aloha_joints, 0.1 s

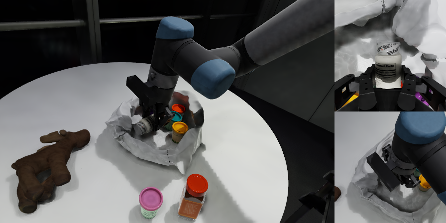R joints -184 -51 99 -148 -90 -92, 675 87 60, 16 -1 -99, 99 -3 16, 43. Camera 342 420 438, 52 -63 -58, -70 -70 13
[-3.213, -0.882, 1.733, -2.586, -1.565, -1.610, 0.51]

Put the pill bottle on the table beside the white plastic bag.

[-3.209, -0.993, 1.687, -2.437, -1.566, -1.606, 0.04]
